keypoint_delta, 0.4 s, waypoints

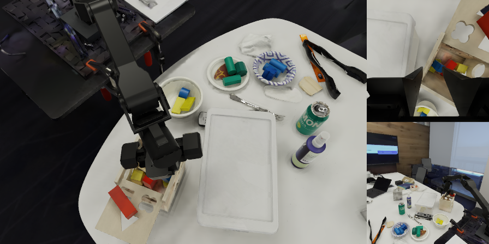R -38 685 238, 20 96 -21, -98 19 -9, 40. Camera 845, 0 88 47, 100 0 0

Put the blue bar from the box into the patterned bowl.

R482501498494507543522497489
